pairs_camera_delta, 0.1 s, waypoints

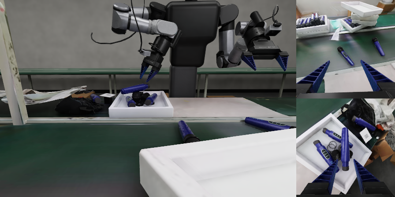R -23 -109 860, -50 87 6, -66 -42 63, 53. L 476 -119 610, -12 78 -61, -99 -4 14, 103. Camera 262, 0 -97 -26

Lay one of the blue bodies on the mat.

R: position x=-5 y=+10 z=-2 rotation rx=-0.2 ry=-0.1 rz=+0.0 grip=-1
